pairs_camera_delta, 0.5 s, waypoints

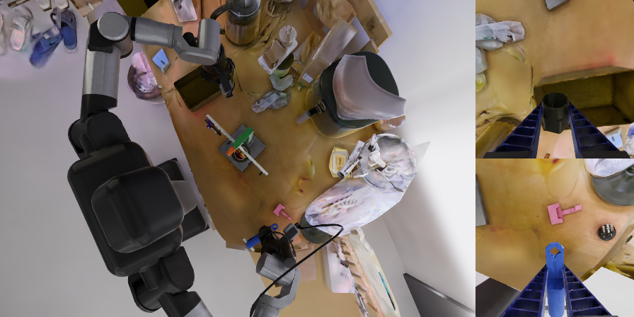R 120 278 1209, 4 -25 97, 61 77 17, 24. L -66 -305 1224, 10 19 98, -91 40 2, 39. Camera 1347, 1 -6 -100

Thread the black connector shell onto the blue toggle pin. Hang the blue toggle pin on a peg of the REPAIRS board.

R: position x=+28 y=-81 z=-66 rotation rx=+13.3 ry=-2.5 rz=-7.4 grip=-24 | L: position x=+64 y=+46 z=-92 rotation rx=-12.2 ry=+16.0 rz=+5.1 grip=-39
